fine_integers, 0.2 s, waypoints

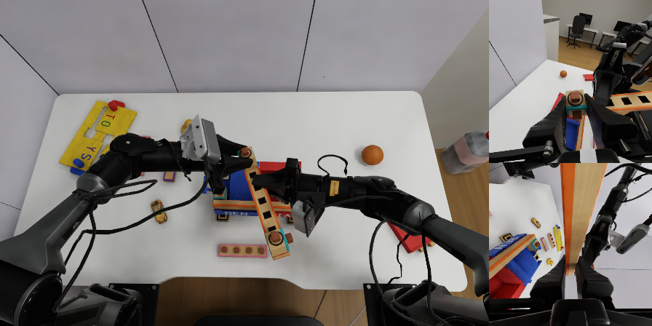R 227 -1 256, 21 96 -20, 22 16 96, 15. L 278 31 277, 16 -91 -39, -93 -27 24, 31. Camera 12 8 854, 40 3 -92, 0 -100 -4
22668,-136,25590,4787,23739,19693,1544,27810,3110,27651,17722,-11225,9401,3101

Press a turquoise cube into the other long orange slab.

22529,224,28619,3970,22852,20657,0,27090,3182,24637,18122,-11430,8459,0
